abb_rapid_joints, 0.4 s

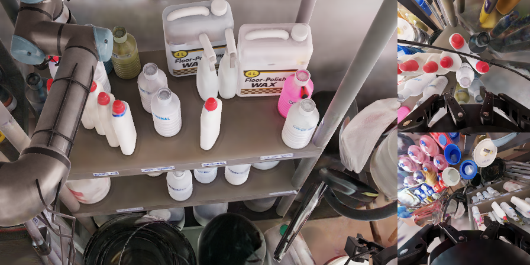R joints 46 -127 110 -95 -69 -42, 379 -318 532, 50 1 -87, -3 100 0, 88. L joints 99 -50 63 -110 -96 34, 762 500 268, 15 -8 -98, 42 91 -1, 70. Camera 86 -46 1546, 38 11 -92, 28 -96 0
T_ROB_R: MoveAbsJ [45.5,-126.7,109.7,-94.9,-69.3,-41.8], vmax, fine, tool0;
T_ROB_R: g_MoveTo 87.6;
T_ROB_L: MoveAbsJ [99.3,-50.5,62.8,-110.2,-95.8,33.8], vmax, fine, tool0;
T_ROB_L: g_MoveTo 69.8;

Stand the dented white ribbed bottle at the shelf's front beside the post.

T_ROB_L: MoveAbsJ [99.2,-49.3,64.8,-113.4,-95.8,33.7], vmax, fine, tool0;
T_ROB_L: g_MoveTo 70.4;
